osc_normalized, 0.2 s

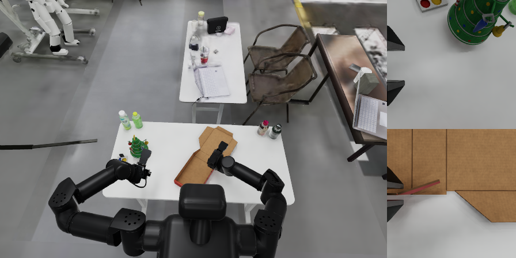R 474 -108 49, 15 -8 -99, -51 -86 0, 15. L 381 313 158, 40 3 -91, -25 -96 -14, 40. Camera -103 28 1376, 55 1 -84, 3 -100 1

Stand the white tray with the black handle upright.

[-0.002, 0.002, -0.001, -0.001, 0.002, -0.001, 0.70, 0.036, 0.158, -0.016, -0.030, -0.008, 0.074, 0.15]
